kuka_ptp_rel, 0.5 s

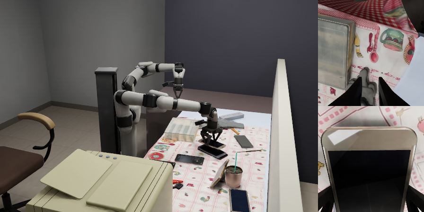R joints -98 43 -89 -57 12 -42 -80, 526 -270 55, -1 -1 -100, 71 70 -2, 74. L joints -94 72 -65 -102 29 -71 -97, 354 166 172, -1 -21 -98, 8 97 -21, 17. Torso joints 399. Base. Camera 264 -1808 829, -2 94 -34, 100 2 0

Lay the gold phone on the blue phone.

R: PTP_REL {A1 0.00, A2 1.83, A3 -0.88, A4 0.00, A5 0.24, A6 1.24, A7 0.83}
R: GRIP(61.1)
L: GRIP(18.2)
